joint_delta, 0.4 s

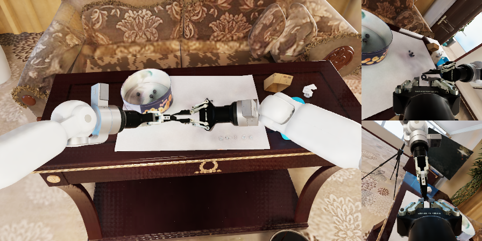R joints 33 58 -87 65 66 33 -35, 652 46 128, 20 94 -26, 83 -3 55, 13. L joints -52 -47 101 -83 -140 25 18, 647 58 130, 41 -77 -48, -44 -63 64, 24. Camera 86 58 765, 66 -3 -75, -5 -100 0

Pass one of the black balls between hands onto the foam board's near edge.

R511489490516531420490487 L469512509514509530473501
